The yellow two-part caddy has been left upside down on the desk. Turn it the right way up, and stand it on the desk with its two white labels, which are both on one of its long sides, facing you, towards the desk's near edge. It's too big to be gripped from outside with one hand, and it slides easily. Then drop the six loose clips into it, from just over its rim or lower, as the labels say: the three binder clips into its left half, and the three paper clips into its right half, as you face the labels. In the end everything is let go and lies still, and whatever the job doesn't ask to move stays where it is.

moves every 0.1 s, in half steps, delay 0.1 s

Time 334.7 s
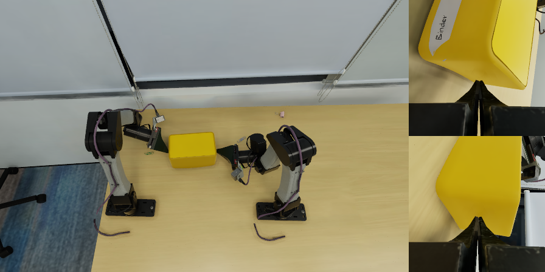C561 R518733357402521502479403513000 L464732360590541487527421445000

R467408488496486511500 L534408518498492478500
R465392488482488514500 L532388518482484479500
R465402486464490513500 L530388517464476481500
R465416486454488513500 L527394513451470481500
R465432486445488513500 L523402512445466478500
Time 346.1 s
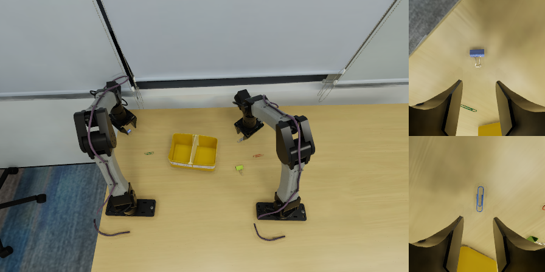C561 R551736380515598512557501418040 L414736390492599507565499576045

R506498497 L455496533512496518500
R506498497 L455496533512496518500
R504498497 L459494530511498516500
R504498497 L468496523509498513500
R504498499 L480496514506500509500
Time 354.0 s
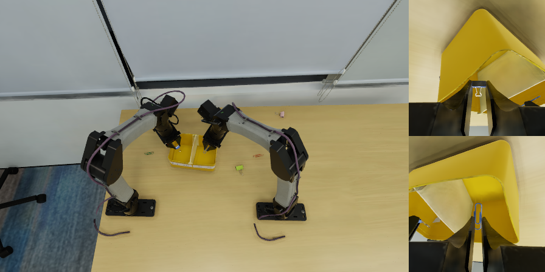C561 R507721357484598512584520450009 L474722361514599510582483555018

L505492495
L503492495
L503494495
L503494495
L503496495
L503496495
R500498500500500500514 L503496495500500498514
R500498500500500500514 L504494497500500498512
R500498500500500500512 L504494497500500498510
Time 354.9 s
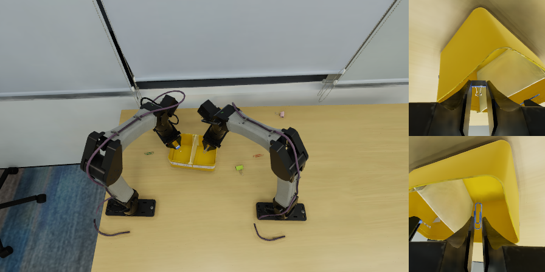C561 R507721357484598512584520450015 L474722361514598510582483555024

L504494497
L504494497
L504494497
L504494497
L502494500
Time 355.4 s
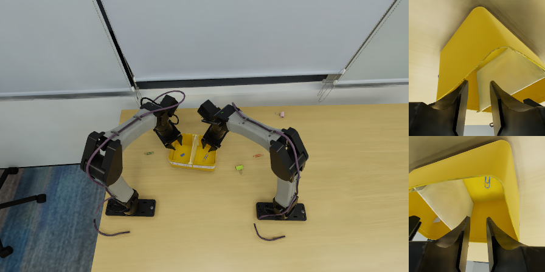C561 R507721357484598512584520450021 L474722361515598510582482555029

R500472500 L502468500
R500448500 L502442500
R521426502500504500500 L484422501500490502500
R547416501500510498500 L465414499499480504500
R605442494497532486500 L429444491492452512500
R648460496498554480500 L398474489486428521500
R675494497497570474519 L380506491483410526510
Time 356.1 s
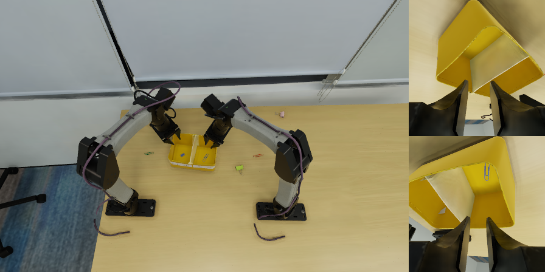C561 R512712357484598514581521445021 L472710362515598513575480563029

R686526493494578467519 L376528491483404530510
R678552496491580465511 L379552487482400532506
R673562497491580465500 L386562487484400534500
R669564498492576467500 L393570492486398535500
R664564503496574468500 L397576495489398537500
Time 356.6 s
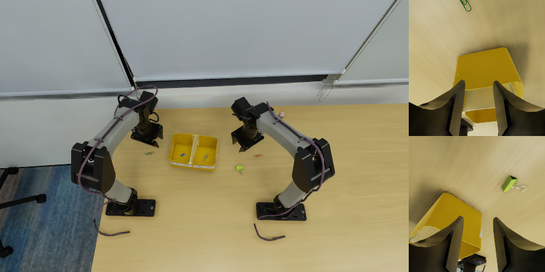C561 R544720356506599508549504413040 L453716361496600506528496596039

R640560508502550477500 L407582502494420530500
R618560512507530484500 L413590504497444525500
R580550515510512490500 L432584507498466519500
R550540517511502492500 L453570509499482515500
R528520519511498494500 L470544512500492512500
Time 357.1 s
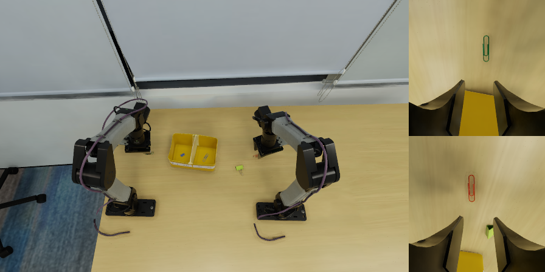C561 R567734355517599500522496402040 L440730360484599497489502599039

R521510514509498492500 L475528509500494510500
R520504508507498493500 L474518503498496511500
R521502504502500491500 L475518495494496511500
R522500500500500492500 L474518491492496512500
R522500500500500492500 L473518489492496510500
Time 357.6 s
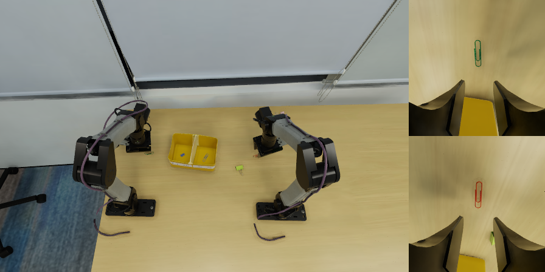C561 R567736357516599504523500403040 L440733362484599500487498599039

R520500500500500492500 L473518489492496510500
R522498500500502492500 L475518488492496510500
R522498500500502492500 L475516488492496510500
R522500500500502492500 L475516488492496510500
R522498500500502492500 L475516488492496510500
R522498500500502492500 L475516488492496510500
R522500500500502492500 L475516488492496510500
R522500500500502492500 L480514490492498510500
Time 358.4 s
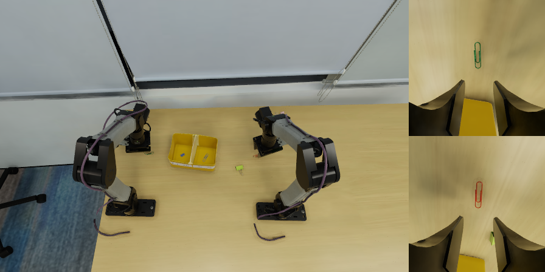C561 R567736357516599504524500403040 L439733362483599499486498599039

R522500500500502492500 L486510490493498507500
R522500500500502492500 L493506493
R522498500500502492500 L495502495
R518500499500502492500 L495502495
R512500498 L497502494
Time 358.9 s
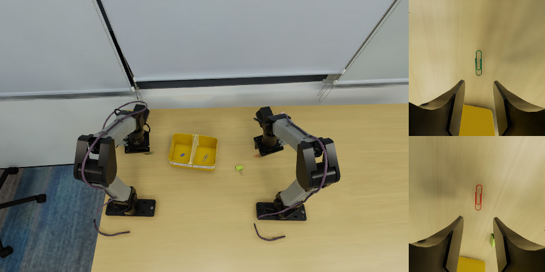C561 R568736358517598504523500403040 L437735362480598498485499599039

R509498496 L497502494
R507498497 L497502494
R507500497 L497502494
R507500497 L497502494
R507498497 L497502494
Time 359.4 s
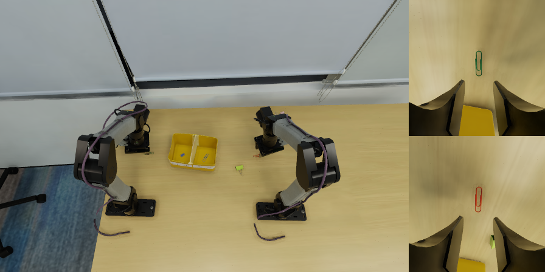C561 R569736358519598505523500403040 L437735362480598497485500599039

R506498497 L497500494
R506500497 L497500494
R506498497 L499500494
R506498497 L499500494
R507498497 L499500494
R508514498 L499514496
R508528500 L498528498
R508528500 L498528500
R508532500 L500528508
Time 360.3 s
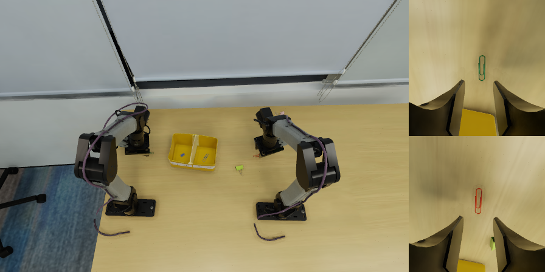C561 R569737358519598505523501403040 L436738360479598494485503599039

R507532503 L503524514506502499500
R508528500 L502518512506502499500
R508526500 L502518510
R508524500 L502516512
R508520498 L502512510
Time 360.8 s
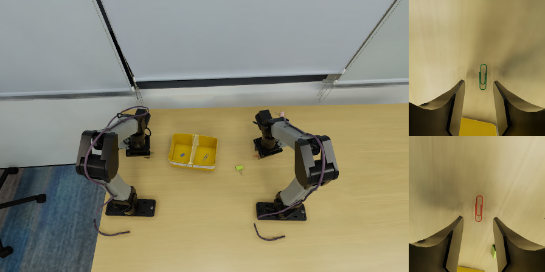C561 R569741358518598505523501403040 L436742360479598494485503599039

R507520497 L502512510
R507520497 L502510510
R509522492 L501514506
R508524490493500497500 L500516502500502500500
R510522490493500497500 L500514502
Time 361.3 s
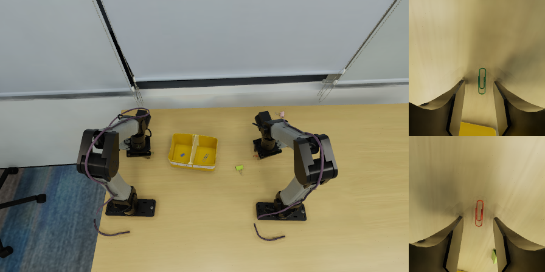C561 R569743358518598506523501403040 L436744360479598495485502599039

R509518492493500497500 L500514502
R507514493 L500514502
R507514493 L500514502
R507514493 L500514502
R509514492 L500514502
R509514492 L500514502
R507512493 L500514502
R507512495 L500514502
R507514493495500497460 L500514502500502500461
R507512493495500497460 L500514502500502500461
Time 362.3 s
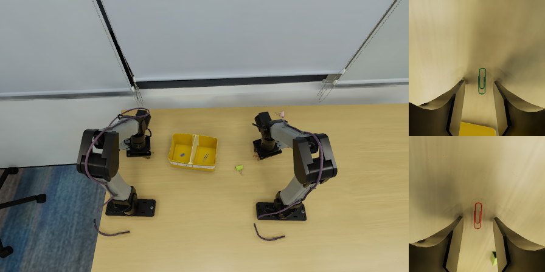C561 R569744357519598505524500403030 L436744361479598495485501599029

R507512497497502496480 L501514494498502498481
R506512499497502496492 L500514490496502499491
R506512501499502496492 L500514490496502499491
R506512501500502498492 L500514490496502499491
R505492505 L501494494
R505472507502502498492 L501474496498502498491
R496434509 L504450497499510496491
